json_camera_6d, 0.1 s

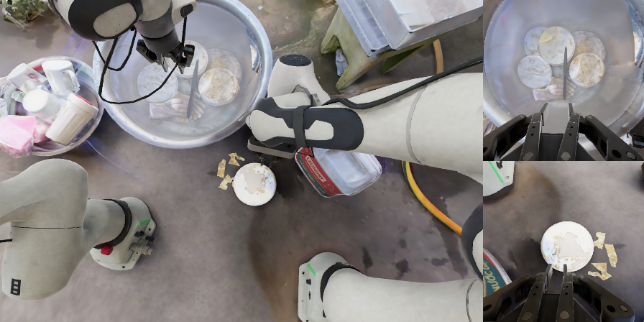R 82 4 796, -11 62 78, -97 -22 5, 24. L -185 -255 677, -3 19 98, 99 10 1, 40. Camera 851, 0 -19 -98
{"right": {"position": [0.082, 0.004, 0.796], "rotation": [-0.202, 0.753, -0.627, -0.974, -0.223, 0.046], "gripper": 0.024}, "left": {"position": [-0.185, -0.255, 0.677], "rotation": [0.101, -0.976, 0.191, 0.994, 0.105, 0.009], "gripper": 0.040}}

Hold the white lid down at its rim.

{"right": {"position": [0.081, 0.003, 0.796], "rotation": [-0.202, 0.753, -0.627, -0.974, -0.223, 0.046], "gripper": 0.024}, "left": {"position": [-0.182, -0.244, 0.677], "rotation": [0.128, -0.965, 0.229, 0.992, 0.125, -0.024], "gripper": 0.040}}
